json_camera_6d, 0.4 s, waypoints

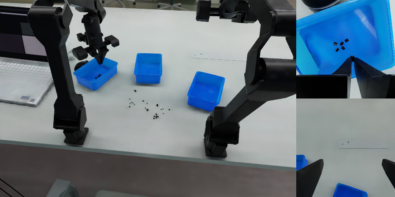R 254 -280 669, 8 -8 99, 99 7 -8, 86. L -209 -158 824, -1 70 71, 77 -46 45, 3. Camera 557, 1 -70 -71
{"right": {"position": [0.254, -0.280, 0.669], "rotation": [0.063, -0.995, -0.082, 0.995, 0.070, -0.077], "gripper": 0.086}, "left": {"position": [-0.209, -0.158, 0.824], "rotation": [-0.643, -0.548, 0.535, 0.766, -0.456, 0.454], "gripper": 0.003}}

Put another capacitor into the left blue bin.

{"right": {"position": [0.254, -0.280, 0.669], "rotation": [0.062, -0.995, -0.083, 0.995, 0.069, -0.077], "gripper": 0.086}, "left": {"position": [-0.211, -0.159, 0.824], "rotation": [-0.657, -0.540, 0.526, 0.754, -0.466, 0.464], "gripper": 0.000}}
